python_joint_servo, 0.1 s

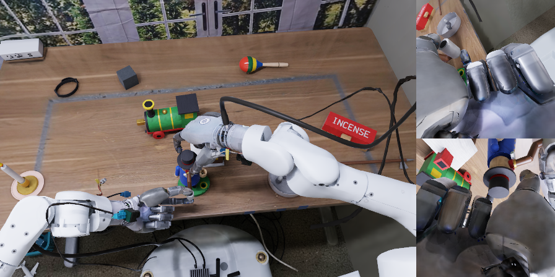R joints -39 -57 -42 -146 -34 -27 40, 392 0 183, -7 23 -97, -94 -33 -1, 55, tips -52 -136 228, -47 -203 229, -17 -148 123, 4 -150 118, 19 -160 112. L joints 64 54 12 -127 -114 60 35, 316 12 126, -12 -99 3, -15 -1 -99, 35, tips -70 137 224, -70 183 225, -34 144 125, -13 145 122, 3 153 113. Camera 44 12 879, 50 -9 -86, -17 -98 0
right.servo_j([-0.683, -0.992, -0.739, -2.556, -0.596, -0.469, 0.707])
right.gripper.move(0.055)
right.move_thumb(-0.052, -0.136, 0.228)
right.move_index(-0.047, -0.203, 0.229)
right.move_middle(-0.017, -0.148, 0.123)
right.move_ring(0.004, -0.150, 0.118)
right.move_little(0.019, -0.160, 0.112)
left.servo_j([1.114, 0.948, 0.214, -2.223, -1.996, 1.047, 0.615])
left.gripper.move(0.035)
left.move_thumb(-0.070, 0.137, 0.224)
left.move_index(-0.070, 0.183, 0.225)
left.move_middle(-0.034, 0.144, 0.125)
left.move_ring(-0.013, 0.145, 0.122)
left.move_little(0.003, 0.153, 0.113)

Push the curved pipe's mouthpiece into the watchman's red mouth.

right.servo_j([-0.693, -1.049, -0.665, -2.564, -0.521, -0.441, 0.682])
right.gripper.move(0.057)
right.move_thumb(-0.052, -0.137, 0.228)
right.move_index(-0.047, -0.202, 0.229)
left.servo_j([1.146, 0.978, 0.166, -2.207, -1.970, 1.065, 0.547])
left.gripper.move(0.037)
left.move_index(-0.070, 0.182, 0.224)
